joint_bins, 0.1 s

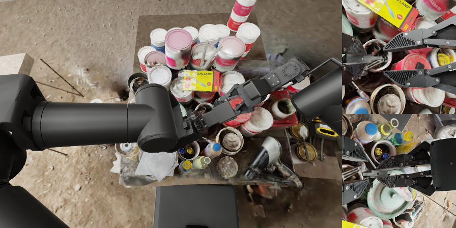R joints -51 -30 55 -105 3 28 83, 399 48 302, -21 53 -82, 84 52 12, 35. L joints 80 120 65 -139 91 42 33, 373 96 276, 46 -37 -81, -82 -52 -23, 16. Camera 171 204 845, 35 2 -94, 9 -100 1

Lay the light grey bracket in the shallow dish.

128 128 128 128 128 128 128 83 128 128 128 128 128 128 128 2
